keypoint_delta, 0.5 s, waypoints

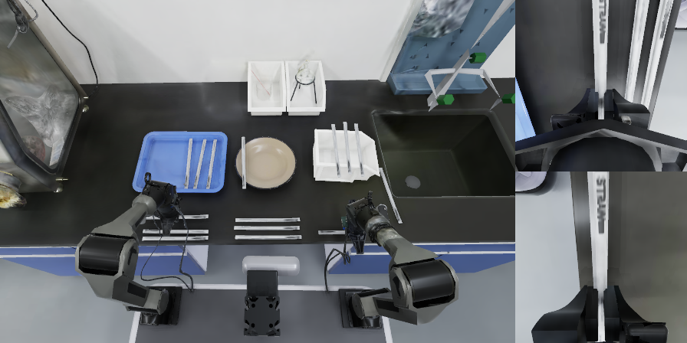R 297 928 299, 19 98 7, -1 -7 100, 4. L -293 931 352, -8 100 5, 0 5 -100, 5. Camera 970, -1 87 49, 100 1 0

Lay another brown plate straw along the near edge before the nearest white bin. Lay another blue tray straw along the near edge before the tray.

R503528500506497486506501477 L499525500498498493498501482
